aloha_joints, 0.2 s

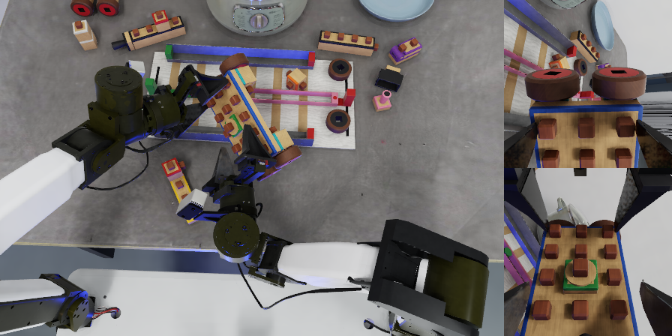R joints 72 102 42 61 68 -60, 274 14 181, 100 9 -2, 7 -49 87, 87. L joints -27 81 52 3 20 -64, 357 57 194, 58 -69 -43, 7 -48 88, 77. Camera -2 -28 795, 35 2 -94, 3 -100 -1
[-0.468, 1.413, 0.904, 0.060, 0.355, -1.116, 0.88, 1.251, 1.775, 0.741, 1.066, 1.184, -1.053, 0.99]

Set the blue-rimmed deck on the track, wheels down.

[-0.468, 1.413, 0.904, 0.060, 0.355, -1.116, 0.41, 1.224, 1.789, 0.760, 1.047, 1.142, -1.048, 1.00]
